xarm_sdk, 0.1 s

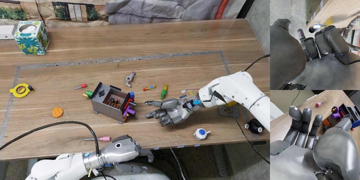R 432 -90 80, 26 97 -5, -5 -4 -100, 89, tips -60 111 239, -57 223 238, -92 134 186, -105 129 163, -107 127 139. L 236 -73 65, -7 -63 -77, 70 -58 41, 21, tips -70 145 218, -68 177 218, -36 153 135, -15 153 131, 1 157 123. Camera 23 -17 876, 55 -3 -84, -5 -100 0
right.set_servo_cartesian([432.4, -90.3, 79.9, -92.6, 2.0, -15.0])
right.set_gripper_position(794)
right.move_thumb(-59.7, 110.8, 239.3)
right.move_index(-57.3, 223.3, 238.0)
right.move_middle(-91.8, 133.9, 185.8)
right.move_ring(-105.1, 129.3, 162.5)
right.move_little(-107.3, 127.3, 138.9)
left.set_servo_cartesian([235.9, -73.5, 65.4, 151.8, 28.8, 35.6])
left.set_gripper_position(191)
left.move_thumb(-69.9, 145.0, 218.0)
left.move_index(-68.5, 177.4, 218.4)
left.move_middle(-35.6, 153.0, 135.0)
left.move_ring(-15.1, 153.5, 130.7)
left.move_little(1.2, 157.3, 123.1)

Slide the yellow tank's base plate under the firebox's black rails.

right.set_servo_cartesian([434.7, -113.1, 85.2, -94.7, -4.7, -7.9])
right.set_gripper_position(813)
right.move_thumb(-59.8, 111.0, 239.3)
right.move_index(-57.5, 223.0, 238.0)
right.move_ring(-105.0, 129.3, 162.4)
left.set_servo_cartesian([235.9, -73.7, 65.7, 151.9, 28.8, 35.6])
left.set_gripper_position(208)
left.move_thumb(-69.9, 145.1, 218.0)
left.move_index(-68.4, 177.2, 218.3)
left.move_middle(-35.6, 153.1, 134.9)
left.move_little(1.2, 157.2, 123.2)
